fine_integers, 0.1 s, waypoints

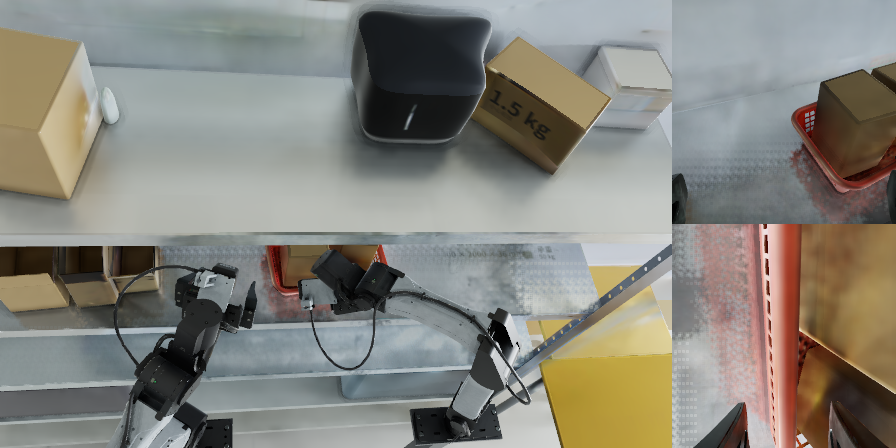R 282 -26 488, 50 6 -86, 86 13 50, 41. L 214 217 662, 90 -29 -33, -31 -95 0, 98. Camera -257 200 1647, 51 -17 -84, -9 -98 15
28160,-2642,48813,17898,20677,5420,4108,21410,21725,66224,23936,-3772,17050,9774

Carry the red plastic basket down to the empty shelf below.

28325,-2425,49164,17917,20689,5463,4016,20731,21629,66085,23942,-4114,16843,9820
